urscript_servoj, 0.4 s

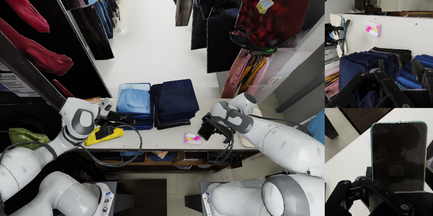R joints 11 -17 -13 -158 23 134 19, 362 -301 149, -6 35 -94, 61 76 24, 79. L joints -29 -37 15 -162 -48 132 15, 332 127 280, 4 -71 -71, 1 71 -71, 48. Camera -6 -32 1081, 48 1 -88, 0 -100 -1
servoj([0.1876, -0.3030, -0.2328, -2.7529, 0.3987, 2.3429, 0.3301]) # right
rq_move(25) # right
servoj([-0.5099, -0.6468, 0.2542, -2.8269, -0.8304, 2.2962, 0.2646]) # left
rq_move(115) # left

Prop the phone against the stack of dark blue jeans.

servoj([0.2274, -0.4487, -0.2196, -2.8155, 0.4105, 2.2716, 0.2730]) # right
rq_move(143) # right
servoj([-0.5838, -0.5931, 0.2794, -2.8199, -0.9501, 2.3329, 0.3439]) # left
